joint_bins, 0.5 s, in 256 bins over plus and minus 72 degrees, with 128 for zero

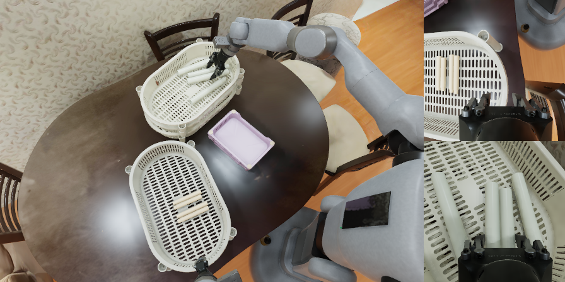R joints 24 52 -127 30 94 -6 -44, 679 -548 121, 44 12 -89, 60 -78 19, 56. L joints -60 -22 116 -119 -6 1 52, 383 233 196, 13 -24 -96, -70 67 -26, 43. Camera 368 218 1107, 15 -40 -90, -93 -36 0

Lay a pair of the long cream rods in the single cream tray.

162 123 121 163 121 115 137 39 128 128 128 128 128 128 128 107
